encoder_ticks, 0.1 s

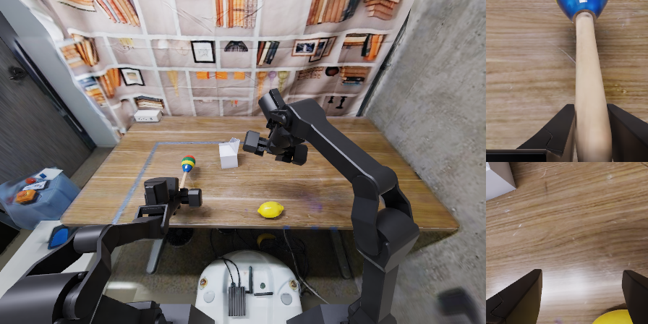R joints 26 115 120 -69 5 37, 435 -55 218, 43 10 -90, -17 -97 -19, 43. L joints 4 92 31 30 4 2, 406 268 73, 86 0 -51, 0 -100 0, 13. Camera -3 30 641, 70 1 -72, 0 -100 -1
2344,3361,3409,1267,2109,2470,43,2095,3093,2400,2389,2088,2072,13

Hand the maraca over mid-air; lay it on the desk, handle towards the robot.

2344,3361,3409,1267,2109,2470,48,2096,3093,2400,2389,2088,2072,0
